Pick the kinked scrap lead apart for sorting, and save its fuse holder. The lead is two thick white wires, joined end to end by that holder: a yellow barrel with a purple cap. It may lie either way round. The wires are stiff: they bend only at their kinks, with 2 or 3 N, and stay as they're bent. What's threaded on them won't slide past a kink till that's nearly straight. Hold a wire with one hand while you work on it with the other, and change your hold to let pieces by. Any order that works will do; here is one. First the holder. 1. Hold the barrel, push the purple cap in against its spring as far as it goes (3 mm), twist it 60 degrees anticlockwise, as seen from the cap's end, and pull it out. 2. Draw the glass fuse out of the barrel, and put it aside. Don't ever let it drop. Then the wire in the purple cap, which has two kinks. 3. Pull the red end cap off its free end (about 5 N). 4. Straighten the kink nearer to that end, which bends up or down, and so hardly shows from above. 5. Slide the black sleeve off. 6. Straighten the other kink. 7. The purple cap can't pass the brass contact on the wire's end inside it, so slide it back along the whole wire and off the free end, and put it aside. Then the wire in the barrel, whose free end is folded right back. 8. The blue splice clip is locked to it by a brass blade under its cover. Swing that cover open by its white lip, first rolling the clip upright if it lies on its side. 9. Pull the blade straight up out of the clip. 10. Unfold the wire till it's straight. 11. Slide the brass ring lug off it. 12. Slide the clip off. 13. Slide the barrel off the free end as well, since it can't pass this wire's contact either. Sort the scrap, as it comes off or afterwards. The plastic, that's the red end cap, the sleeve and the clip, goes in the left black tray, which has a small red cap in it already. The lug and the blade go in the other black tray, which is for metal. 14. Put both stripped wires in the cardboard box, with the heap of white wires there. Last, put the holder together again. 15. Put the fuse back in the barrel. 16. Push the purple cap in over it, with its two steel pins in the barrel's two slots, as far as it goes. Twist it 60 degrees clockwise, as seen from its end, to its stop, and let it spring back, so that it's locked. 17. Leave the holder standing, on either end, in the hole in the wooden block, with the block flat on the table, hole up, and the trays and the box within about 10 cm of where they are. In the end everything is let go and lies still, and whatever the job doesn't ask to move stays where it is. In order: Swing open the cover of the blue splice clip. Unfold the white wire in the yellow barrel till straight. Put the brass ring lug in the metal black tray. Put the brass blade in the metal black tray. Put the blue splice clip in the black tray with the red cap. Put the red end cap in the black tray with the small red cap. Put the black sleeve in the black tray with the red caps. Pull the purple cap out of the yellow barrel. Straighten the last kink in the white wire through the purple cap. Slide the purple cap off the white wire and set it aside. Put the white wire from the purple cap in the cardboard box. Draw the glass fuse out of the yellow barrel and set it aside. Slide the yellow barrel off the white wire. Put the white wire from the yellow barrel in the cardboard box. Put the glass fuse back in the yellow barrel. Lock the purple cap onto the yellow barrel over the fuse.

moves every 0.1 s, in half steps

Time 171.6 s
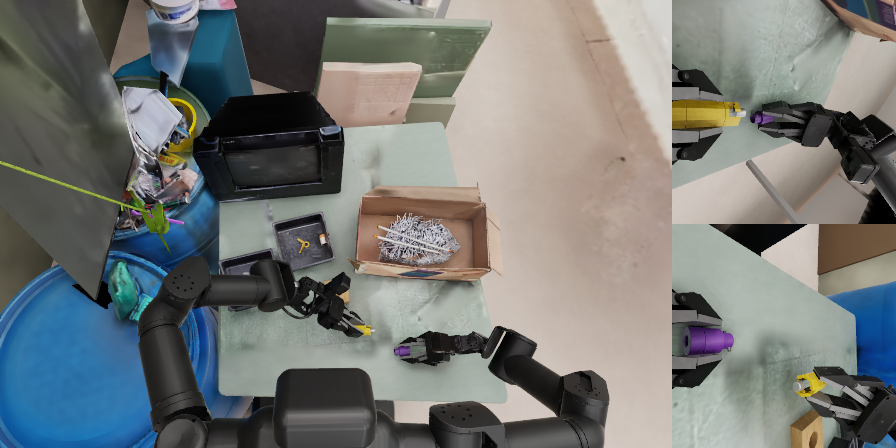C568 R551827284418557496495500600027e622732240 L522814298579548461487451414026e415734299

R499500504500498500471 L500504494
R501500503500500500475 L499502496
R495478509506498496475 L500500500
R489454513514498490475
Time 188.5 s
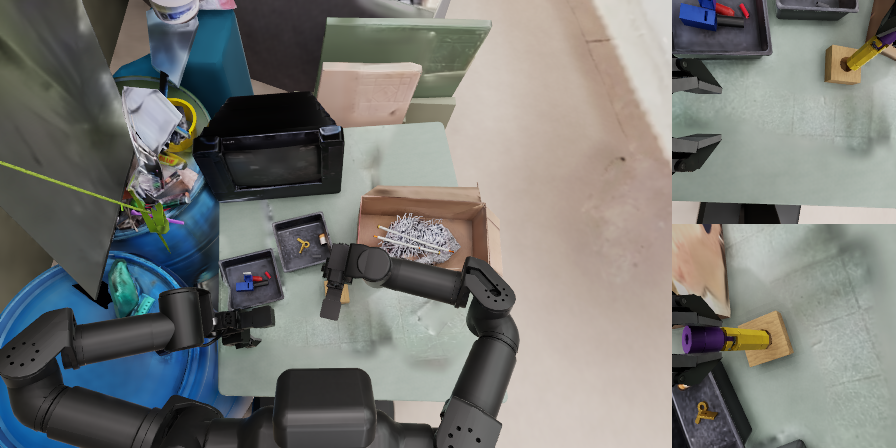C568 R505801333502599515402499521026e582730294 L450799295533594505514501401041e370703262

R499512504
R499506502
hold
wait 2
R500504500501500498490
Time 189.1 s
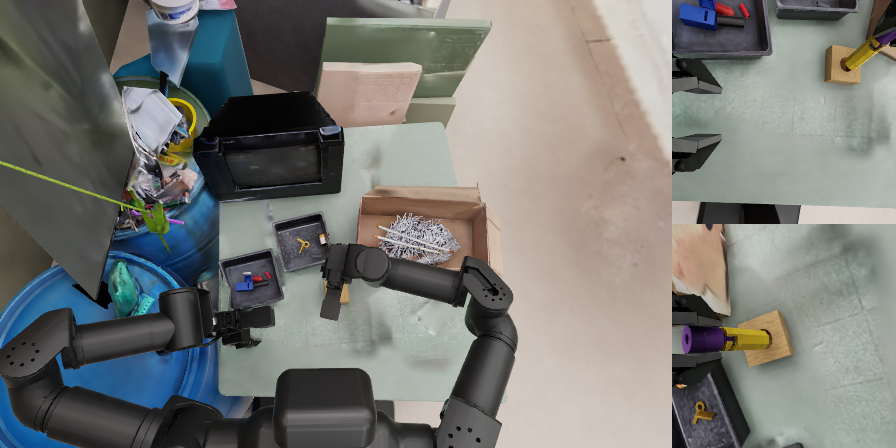C568 R505802334503599516402500520026e581730294 L450799295533594505514501401041e370703262

R499504502500500494490
R501512503
R501522504
R504520508
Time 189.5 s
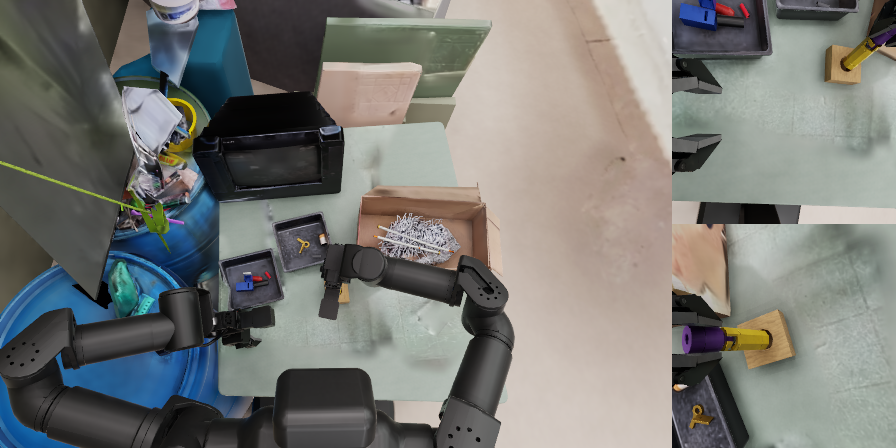C568 R505805335505599516402502520026e579730295 L450799295533594505514501401041e370703262

R503512510
R503504510503500499490
R501500504507500498490
R498500493520500496490
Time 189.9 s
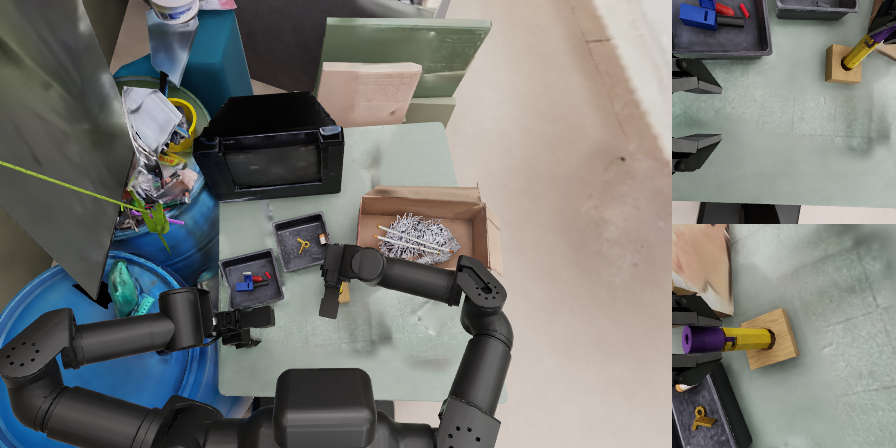C568 R506805337507598521402502520026e579731295 L450799295533594505514501401041e370703262

R496500480529500495490
R495506466529500495490
R495506466530500493490
R496512469525498494490
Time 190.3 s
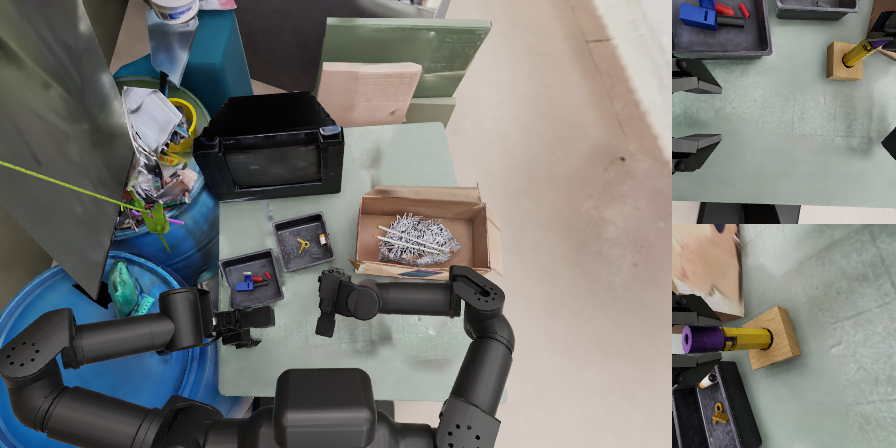C568 R505805333511590543402502521026e581734293 L450799295533594505514501401041e370703262

R493516470518498496490
R497514478514500496490
R497514484507500498490
R499516491
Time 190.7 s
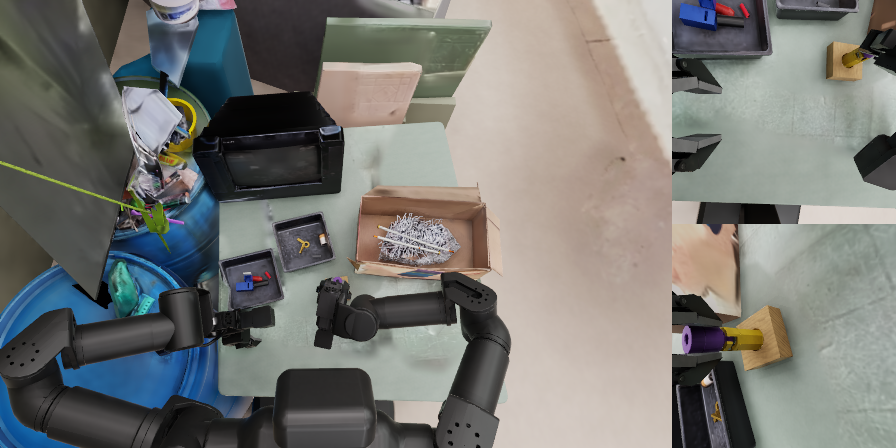C568 R504808330513585551402502521026e579738292 L450799295533594505514501401041e370703262

R499516496
R499518497
R501512498
R501504498
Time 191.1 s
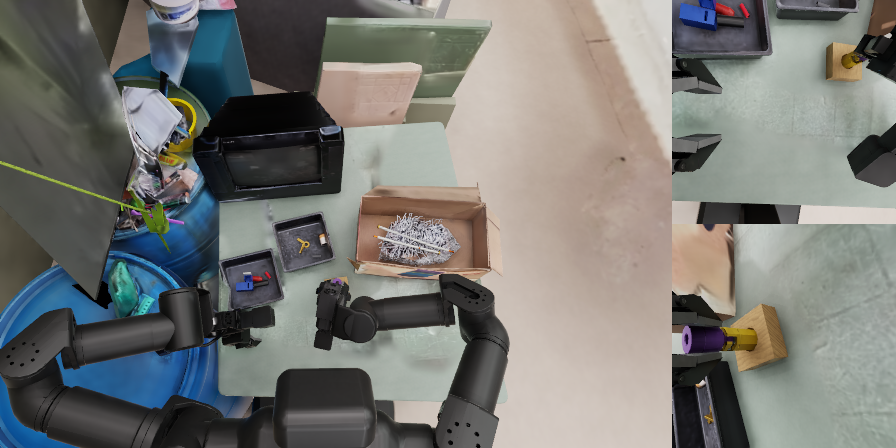C568 R504810330513585551402502521026e579739292 L450799295533594505514501401041e370703262

hold
hold
R500502500500500500523
R500502500500500500523
R500502500500500500519
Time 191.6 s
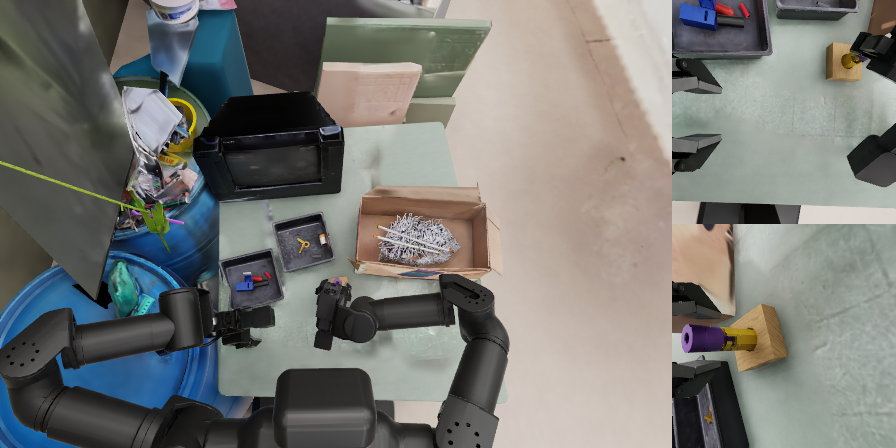C568 R504810330513585551402502521044e579739292 L450799295533594505514501401041e370703262

R500502500500500500506
hold
hold
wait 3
R496478486
